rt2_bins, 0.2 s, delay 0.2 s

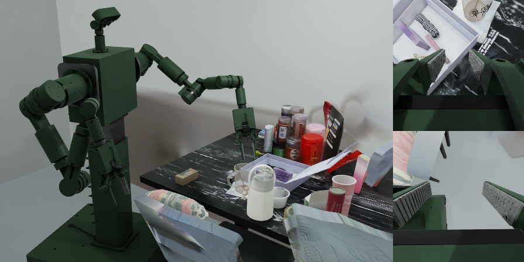R 320 -441 101, 31 -1 -95, -2 -100 0, 85. L 649 124 92, 27 -39 -88, -92 -38 -12, 44. Camera 1033 -1614 854, -32 88 -34, 94 34 0

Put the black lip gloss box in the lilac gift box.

0 128 128 128 128 128 128 0 119 123 128 127 124 97 120
